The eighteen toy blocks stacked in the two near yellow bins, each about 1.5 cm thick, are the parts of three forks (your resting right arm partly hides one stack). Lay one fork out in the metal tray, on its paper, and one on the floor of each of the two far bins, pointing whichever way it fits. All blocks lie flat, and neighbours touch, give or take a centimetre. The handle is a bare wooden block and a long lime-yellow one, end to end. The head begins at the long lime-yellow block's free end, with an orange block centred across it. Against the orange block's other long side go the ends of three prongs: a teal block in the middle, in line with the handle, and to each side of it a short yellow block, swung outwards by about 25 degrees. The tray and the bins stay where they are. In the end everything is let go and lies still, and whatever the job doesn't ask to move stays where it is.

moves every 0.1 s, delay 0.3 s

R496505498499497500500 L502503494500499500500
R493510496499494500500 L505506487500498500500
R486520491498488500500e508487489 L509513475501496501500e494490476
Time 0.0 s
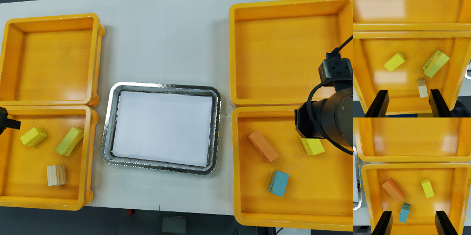C577 R553630268501599511600499499054e561588201 L368638271503600496600497497054e340588214

R481527488497484500500e510483488 L512517466501494501500e492485468
R476537482495478499500 L515524451499494501500
R472544482495474499500 L518529445500492501500
R473545482495475499500e502498502 L520532445500492501500e511492450
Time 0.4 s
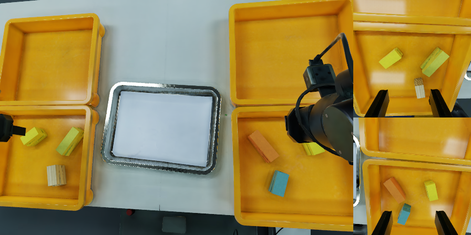C577 R547639265499600508598499519054e562586199 L371643261502600499600498504054e340586204

R477543484495477499500e502499506 L518532450500493501500e512490457
R486536488496481498500 L512530464499495501500
R490529495498486499500 L509527475499495500500
R496515499499493499500 L504515489500497500500
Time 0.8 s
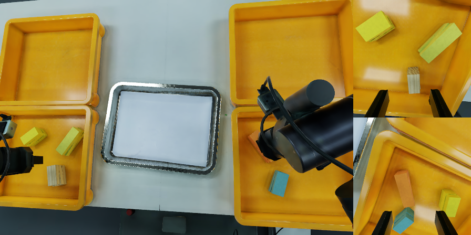C577 R538655260499600502587500549054e562586198 L377654243500600501599500514054e343585190

R499504500 L502505494
R500500501
hold
hold
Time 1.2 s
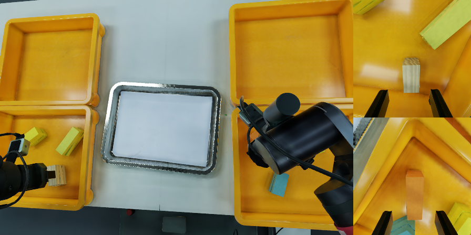C577 R536662258500600500581500559054e561587200 L379661237500600500598500518054e347584183

R500505500 L501505500
R500509500 L501509500
R500513500 L501513500
R500514501 L501514501
R500513500 L501513501
R500511501 L501511501
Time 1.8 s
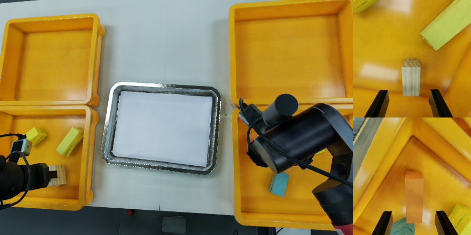C577 R536666258501600500581500559054e561588200 L379665237500600500598500518054e348586183

R500508500500500501490 L501508500500500500490
R499505501500500501490 L501505501500500500490
R499503500500500500460 L501502501500500500460
R499501500500499500460 L501501501500500500460
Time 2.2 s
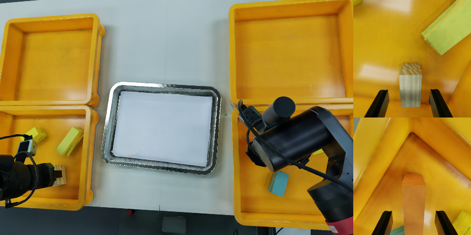C577 R536670258500600500581500559048e560590200 L379669237500600500598500519047e349587183

R499500500500500500468 L500500501500500500469
R499500501500500500473 L500500501500500500471
R499500501500500500473 L500500500500500500471
R500500500500500500473 L500500500500501500471
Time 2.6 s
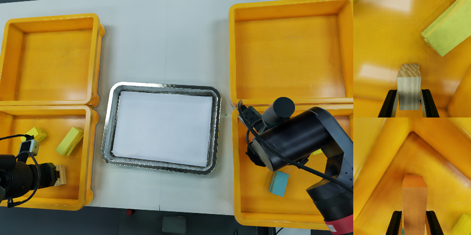C577 R536670258500600500581500559028e559590200 L380669237500600500598500519029e349588183

hold
R500495500 L500495500
R500489500 L500490500
R496478501501503500490 L497482506501494500490
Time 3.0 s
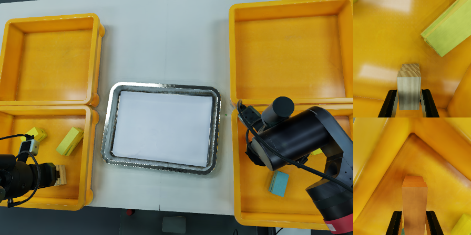C577 R536670258500600500581500559028e560590200 L380669237500600500598500518029e349587183

R491471501500506500490 L493476511500488500490
R474470505500508501490 L487477527500483500490
R459472509501510500490 L482480542501480500490
R444481512502511501490 L477486554502476500490
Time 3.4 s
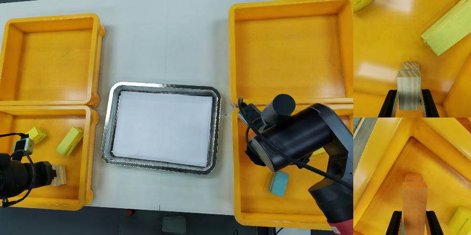C577 R534663258500600499584500555028e559591202 L378663239500600499596500527029e348588185

R437488514501511501490e478523542 L474490557501474500490
R433494514501511501490e473521548 L474494559501474501490e490507551
R435497514501511500490 L474496560501474501490e488500553
R434500512500512501490 L473497560501475501490
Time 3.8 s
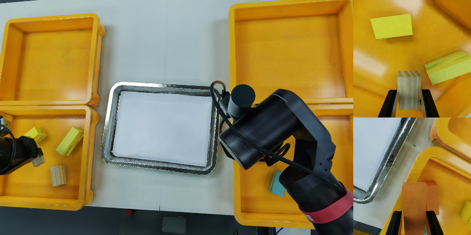C577 R514655262500600499592500538028e552598212 L370657258500600499582500558029e347593198

R434500513500512501490e466504554 L474497559501474500490
R436502513501511500490e463500551 L475498559501474500490
R436504513501511500490 L475500559501474500490e501490553
R436510512500511500490 L476505557501474500490e504487553
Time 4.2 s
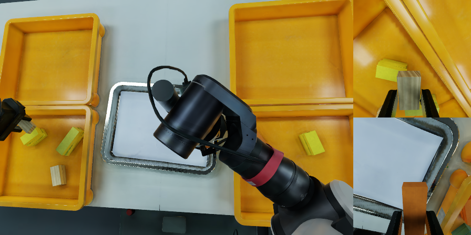C577 R488654268500600499598500519028e537605230 L359657281500600499554501584029e347595219

R437514512500512500490e447501524 L473509556501475501490
R448521509500511500490e459496520 L481519545500478500490
R459526508500509500490 L487525536500480499490
R477528504500508500490 L494527520500484499490
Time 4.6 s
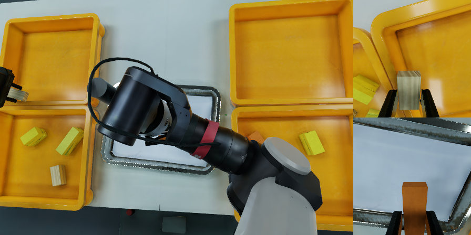C577 R462659273500600500600500501028e519606243 L349659304499600500518500598029e350593239

R488525502500506500490 L498523510501488500490
R497515500500503500490e500496507 L500513503500494500490
R498505498e503495509 L500503501
R501499502 L500499502
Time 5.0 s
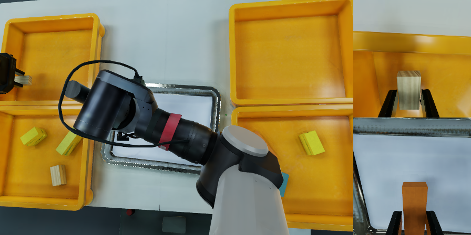C577 R451669276500600500599500490028e509606247 L345670314500600500494500600029e357591252

hold
hold
R500503500 L500503501
R499507500 L501507501
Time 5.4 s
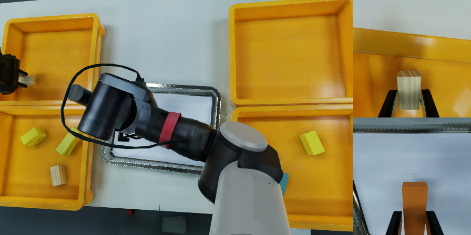C577 R450671275500600500599500489028e508605248 L345671314500600500492500600029e359591253

R500511500 L502510500
R500513499e501495508 L501511500
R501511499e502494509 L500510500
R502508502 L501508500
R500505500 L501504500
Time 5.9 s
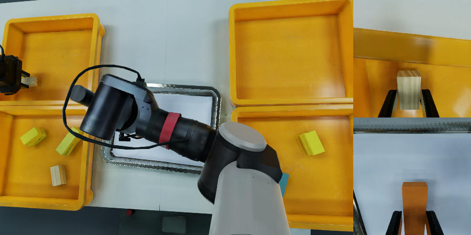C577 R449674275499600500599501489028e508605248 L345674314500600500492500600029e360591254

R500503499 L500502501
R500502500500500500514e501496506 L500501501500500500514
R500502500500500500508e501495508 L501501500500500500506
R501500502500500499506
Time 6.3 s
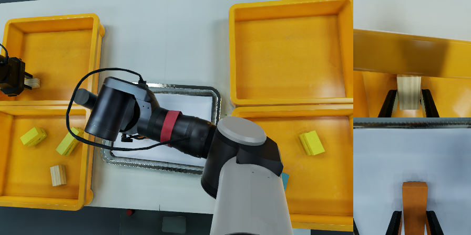C577 R450676275500600500599500489028e509603250 L345676314500600500492500600029e361591255

hold
hold
hold
R500495499 L500496500
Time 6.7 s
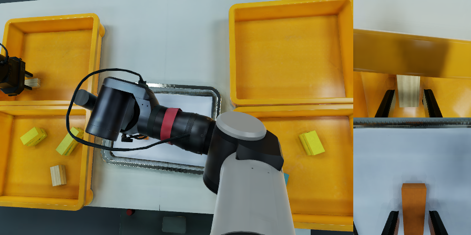C577 R450677276500600500599500489036e509602252 L346676314500600500493500600035e361591255

R500490499 L500492500
R503479500500498500500 L499483500500499500500
R507471501500496500500 L499477499500497500500
R521470499501492501518 L505471493501492500519
R535473495501489501518e542484510 L511469486500489500519
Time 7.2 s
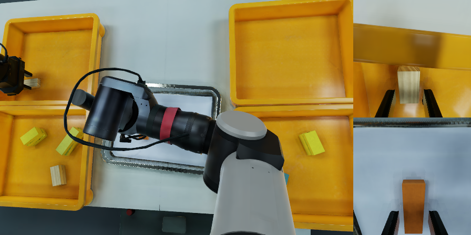C577 R451672275501600499600499490036e512601253 L346673314500600500492500600035e360592253

R552481491500488500511e555481505 L519473475500487500511
R559484491501487499500 L526476469500485500500
R563490489500487499500 L531484461500485500500
R562493488500487500500 L533488460500485500500e494510463
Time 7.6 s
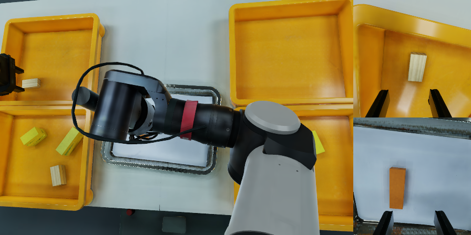C577 R467661272500600500600500507053e529595253 L352660307500600500473500596053e355595242

R563497488500487500500 L535493458499484500500e494507465
R563498487499487500500 L534495458499485501500
R564499488499487499500 L535499458500485500500
R564499488500487499500 L536500458500484500500e503507468
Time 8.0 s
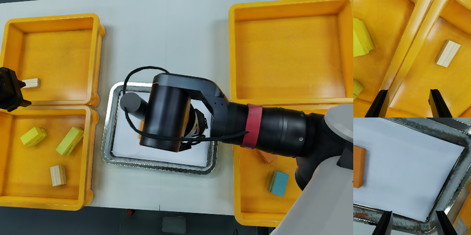C577 R489658268500600501597500525053e549585248 L364655293500600500453500588053e354600230

R564502487500488499500 L535502458499485500500e501503471
R563504487500488499500e529457468 L533504460499487500500
R556508488500489499500e520466473 L529508466500487500500
R550511490499491499500 L525510471500489499500e503501479
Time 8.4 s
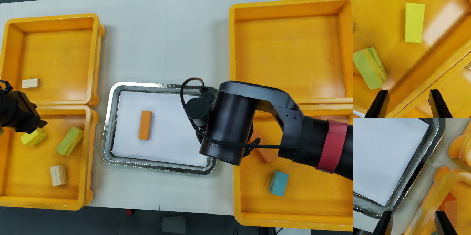C577 R514658263500600500590500544053e566569237 L379655276500600501433499574053e356604217

R534515493499493500500 L516514480499492499500e494495488
R522519495500495499500 L508516487499494500500
R509512496 L503510494500496501500
R502504497 L502503497e497498500
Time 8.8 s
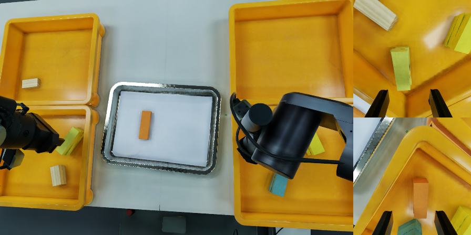C577 R534663259500600501582500558053e573558228 L389660264500600500421500561053e358605209

Le496497502
hold
hold
hold
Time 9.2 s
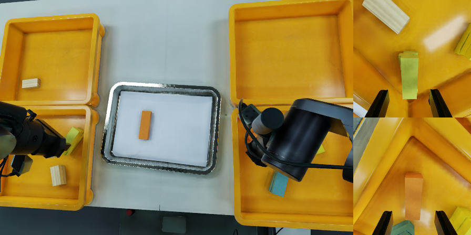C577 R536665258501600500581499559053e573558228 L390662263500600500419500559053e357604207

R500505500 L500504501
R500509500500501501500 L500509501
R501513499499502500500 L500514499e493495504
R501515499 L501515499e491494505
R501514499500501500500 L499513499
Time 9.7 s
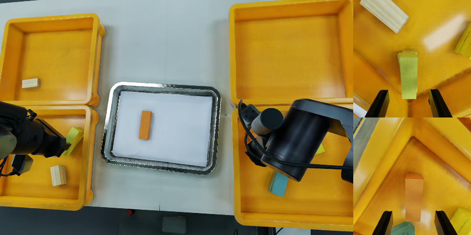C577 R535667258500600501581500558053e573560228 L390663264500600501419499559053e357604208

R501512500500502500500 L500512499
R501508499500501500491 L500509499499501500491
R501505499500500500491 L500506499499501500491
R502503499500500499460 L500502500500500500460e493495505
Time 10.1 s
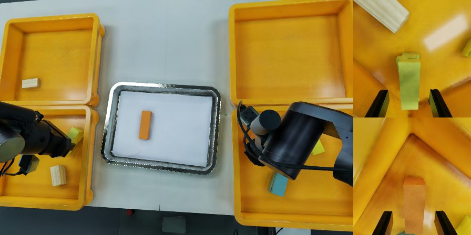C577 R535673258500600500583500556052e572564227 L390669263500600500420500559051e355603209

R501502500500500500460 L500501500500500500460e491494505
R500501500500500500468 L499501500500500500468
R501500500500500500473 L500501500500500500472
R501500500500500500473 L499500499500500500472
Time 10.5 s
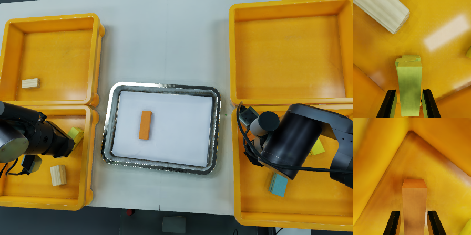C577 R535674258500600500582500557028e572565227 L390670263500600500420500560028e354602209

R501500500500500500473 L499500499500500500472
R501496500 L499494499
R500491500 L500488500
R500482501500504500490 L504476500500505500490
R501475503500508500490 L508467500500511500490
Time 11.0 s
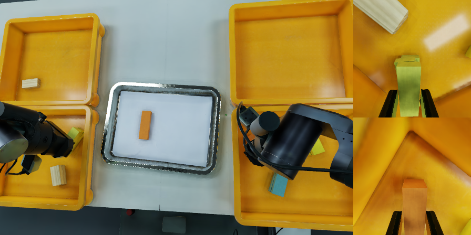C577 R536673258500600500582500557028e572564227 L390669263500600500420500560028e353601210

R503469513500511499490 L524467502501515500490e491493530
R504466520500513500490 L538472501501516500490e499498540
R505470537501515500490 L554483499501520500490
R509476546501517499490 L564492499501522500490
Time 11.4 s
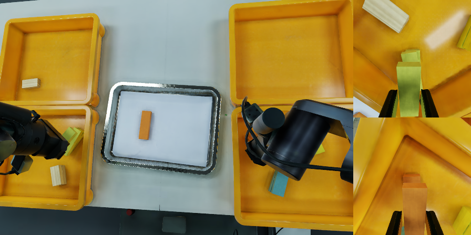C577 R536663260500600499589501545028e573558228 L397657262500600500430500571028e354602218

R509484555501519500490 L571497498500522499490
R509491556501520500490 L569499499500522499490
R508498558501519500490e486528520 L568501499501523500490
R508502557501519500490e482532523 L568503498501523500490e555499544
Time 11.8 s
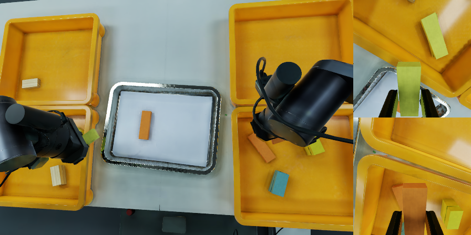C577 R541655278500600499598500520028e571558234 L422654261500600499454501589028e366604236

R507512552501519501490 L567508497500522500490e557496536
R506518548501518501490 L566513498500522500490
R504525534500516501490 L556521498501520500490
R502529524500514500490 L545528498501517500490
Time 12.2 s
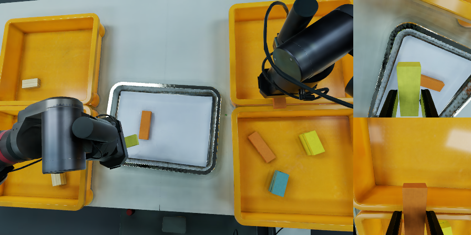C577 R545658300500600500600500493028e564568243 L450657259500600499485501599028e386604250

R501527512500511500490 L525530499500513501490e523491511
R499522507501508500490 L513527500500510500490e512491511
R500511503500504500490 L502516503501505501490
R499502502 L500505500
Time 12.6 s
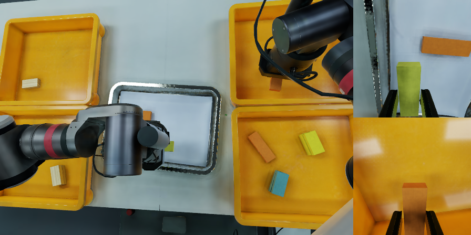C577 R546668308500600500597500476028e556576249 L466666258501600499506501600028e399603254

R500498503
R499499502
R498499502
R499498502
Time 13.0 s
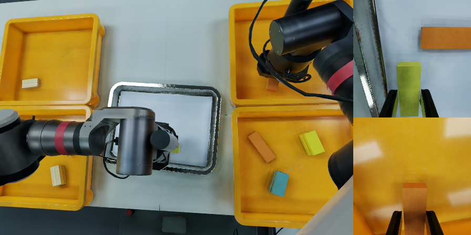C577 R547671308500600499596500472028e554579251 L466670258500600500510500599028e402602256

hold
hold
hold
R500503500 L500503500
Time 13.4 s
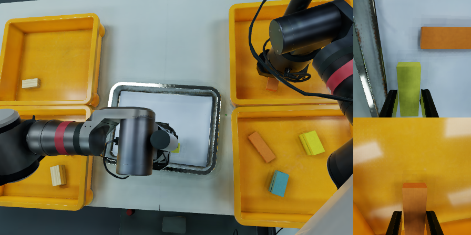C577 R546671308500600500596500473028e553579251 L466670258500600500510500599028e402602256

R500507500 L500507501
R499511501 L500510500
R500512500 L500512499
R500510500 L500510499e500497504
R500508500 L500508499e500496505
R499506500 L499504502
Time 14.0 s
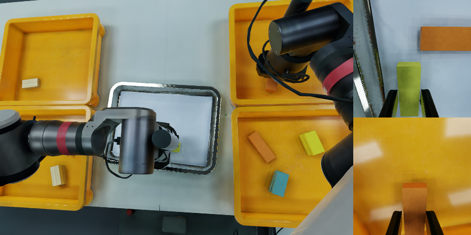C577 R546674309500600500596500472028e552580252 L466674259500600500510500599028e402602256

R500504500 L498503501
R500502500501500500514 L499502501500500500514
R500501500501500499508 L499502501500500500507
R500501499500500499506 L499501500500500500505
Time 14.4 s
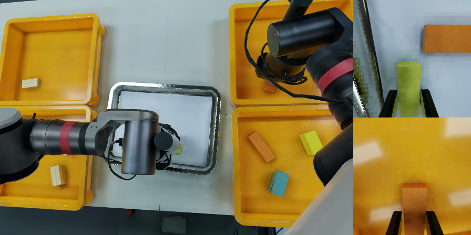C577 R546677308500600499596500472028e550582252 L466676258500600500510500599028e403601257

R501501499
hold
hold
hold
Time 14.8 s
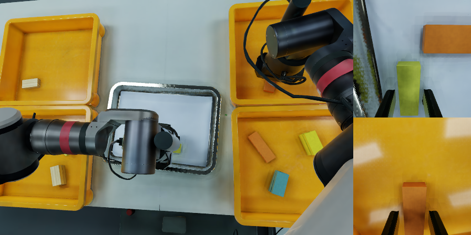C577 R546677309500600500596500472036e550582252 L466676258500600500510500599035e403601257

R499496500 L500494500
R499492500 L500489500
R501483500500498500500 L497478501500496500500
R501476499500496500500 L493470502500492500500
R500470492500491500518 L477469503501487499519
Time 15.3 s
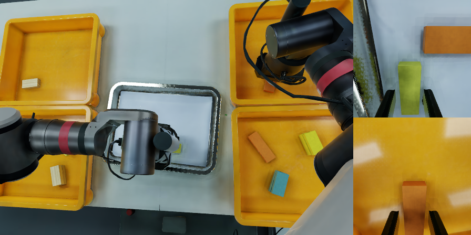C577 R546674309500600500596500473036e553580251 L466673258500600500509500600035e400601258

R499467485500487500518 L461472503501483499519e460492509
R497472472500485500511 L445481503500480500511e447490504
R495479463500483500500 L440485505500480500500
R493489452500481500500 L435491503499478501500
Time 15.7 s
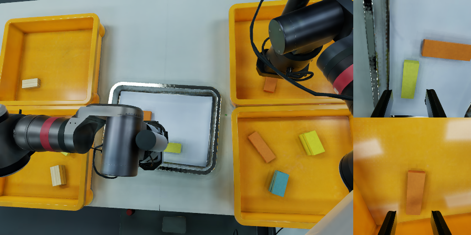C577 R545662304500600500599500487052e560573246 L454662259501600500488500599052e388598258

R492494448500481500500 L435494502499478501500
R491500444499480499500e518485469 L435498502500478500500
R491502444499480499500e514486472 L435499502500478500500
R490505447500481500500 L435501502500478500500
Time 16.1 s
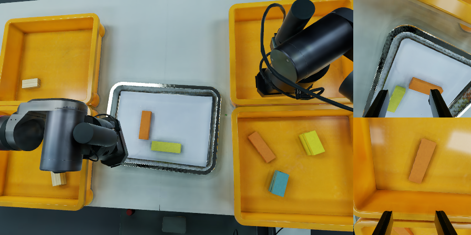C577 R541658286500600500599500514053e569564236 L428658261500600500458500591053e364592254

R492508449500481500500 L436503502500478500500
R493516457499483500500 L442507501499480501500
R495521466499485500500 L449511501499482501500
R496522480499489501500 L465516501500486500500
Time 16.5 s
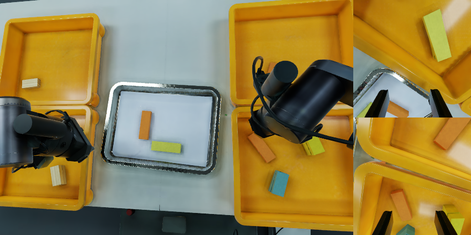C577 R537660267500600501592499538053e573561228 L405658263501600500435500576053e346584244

R498521488499492501500 L478520500500489501500e495501483
R500512497500496500500 L491512500500494500500e500507490
R500504498 L498504499
hold
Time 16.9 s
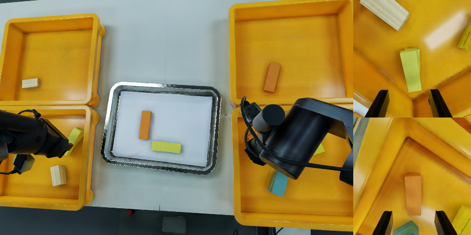C577 R535668258500600500584500554053e573562224 L390664263500600500421500561053e337576236

hold
hold
hold
hold
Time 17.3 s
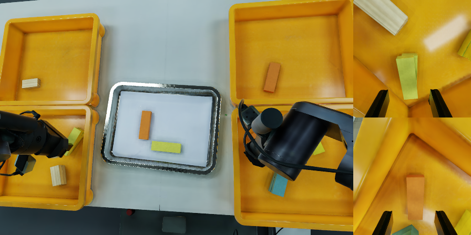C577 R535669258500600500584501555053e573564224 L389665263500600500420500559053e337577234

R501505500 L501504500500498500500
R501509500 L501509500500496500500
R500513500 L501513499500495500500
R500515500 L501515498500495500500
R499514500 L501514498499495500500
R499511501 L501512498499495500500
R499507501501500500491 L501508499500497500491
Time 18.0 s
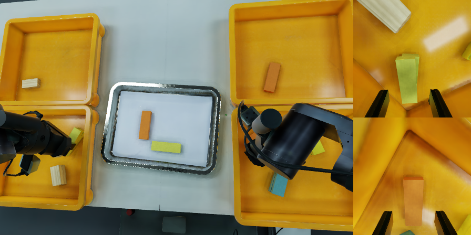C577 R536675258500600499584500555053e572568224 L390670263500600501416500554053e338580233

R500505501501500500491 L501506499500499500491
R499503499500500500460 L500503499500500500460
R500502498499500500460 L500502499500500500460
R500500499500500500468 L500501499500500500468
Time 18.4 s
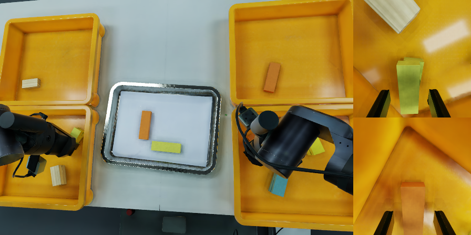C577 R536677258500600501584500555039e571570224 L390673263500600500414500551038e339582232

R500500499500500500473 L500501499499500500473
R500500499500500500473 L500501499499500500473
R499500499499500500473 L500501499500500501473
R499495499 L500497499
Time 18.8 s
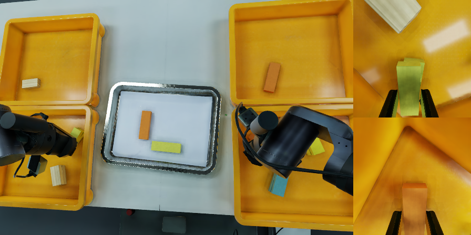C577 R536677258500600500584499555028e571570224 L390673263501600500414500551028e339583232

R500489499500501500490 L500494499
R499477501501511500490 L499487500499502500490
R498468502500520500490 L498482502500505500490
R491459505500526500490 L496477509501508500490
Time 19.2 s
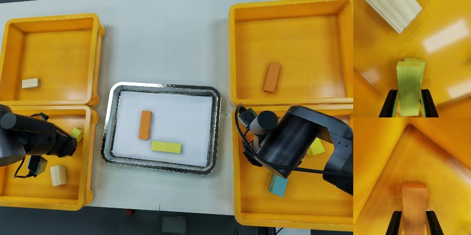C577 R535674258500600500586500552028e572567224 L390672262500600500414500551028e338581233

R485454508500530500490 L494475512500510500490
R472460513501531501490 L488476523500512501490
R464467519501531500490 L485478529501514501490
R454480522501531501490e483542515 L480484538501515501490
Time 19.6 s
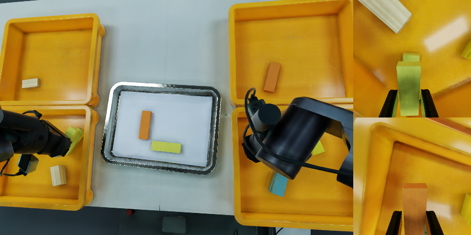C577 R531658259501600499599499512028e572565225 L389663266501600499422501562028e336575236

R451490524502532501490e474552519 L479489542501516500490
R449496524501532501490 L478493545501516500490e504497511
R450498525501531501490 L478495544501516500490e506503511
R449499524501532501490 L480498542500515500490
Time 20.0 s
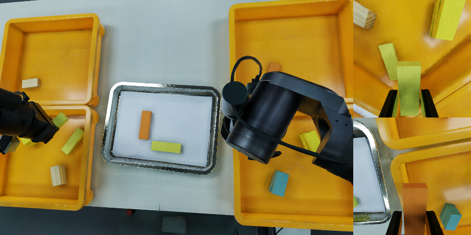C577 R516651266501600499595499470028e567573231 L382658278500600499437501577028e336570240

R450500523501532501490 L479499543500515500490
R450502523501532501490 L480503543500515500490
R451505522500532500490e456513530 L480506542500515500490
R453512521500532500490e458508528 L483512536500515500490
